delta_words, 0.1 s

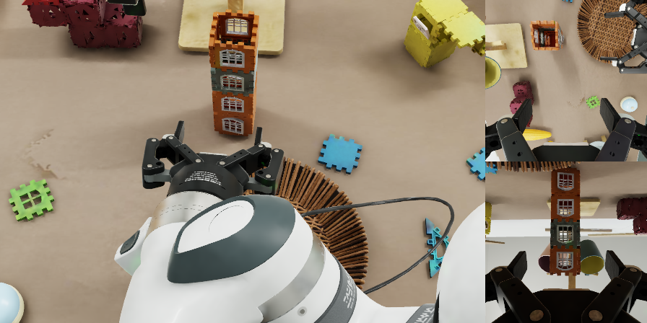R -27 700 452, 10 40 91, -99 0 11, 87. L -105 549 540, 3 100 2, -10 2 -99, 87. Camera 867, 0 86 51, 100 0 0

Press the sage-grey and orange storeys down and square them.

R right 0 tipaway 0 open 1 L left 3 down 3 away 7 tipnear 1 cw 1 tipleft 2 open 1
